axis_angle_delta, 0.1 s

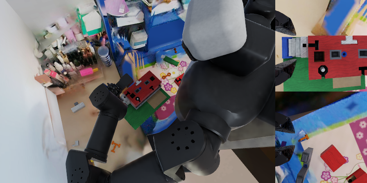R 37 -482 143, -1 9 -100, 88 48 4, 29. L 329 107 71, -7 -25 -97, -96 30 0, 59. Camera 111 304 1000, 17 -30 -94, -86 -51 0

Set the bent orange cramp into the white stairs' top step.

right position: -0.8 -2.1 0.1; rotation: -0.97 -0.07 0.21 5.0; gripper: 3.0
left position: 0.0 0.0 0.0; rotation: -0.08 0.97 0.22 0.1; gripper: 6.0
